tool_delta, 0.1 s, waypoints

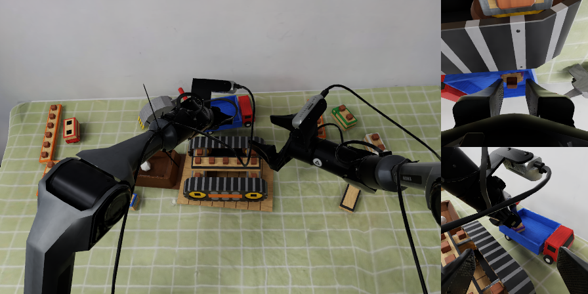R 67 585 410, -75 27 60, 62 0 78, 77. L -69 655 514, 7 78 63, -99 -2 14, 27. Camera 711, -4 84 54, 100 5 0

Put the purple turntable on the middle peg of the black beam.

R500501500500500500501 L498498510501499499499
